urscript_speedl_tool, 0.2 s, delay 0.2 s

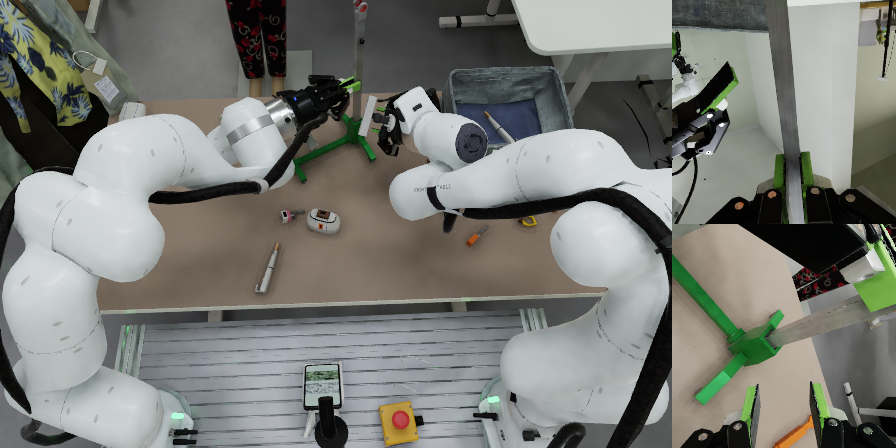R 94 959 758, -42 63 65, 24 -62 75, 44. L 31 879 797, 86 0 51, -51 1 86, 13. Camera 1093, -1 89 45, 100 1 0

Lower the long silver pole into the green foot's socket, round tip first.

speedl(in_tool([0.000, 0.000, 0.000, 0.00, 0.00, 0.00]), a=5) # right
rq_move(126) # right
speedl(in_tool([0.005, 0.004, 0.002, -0.04, 0.00, 0.00]), a=5) # left
rq_move(179) # left
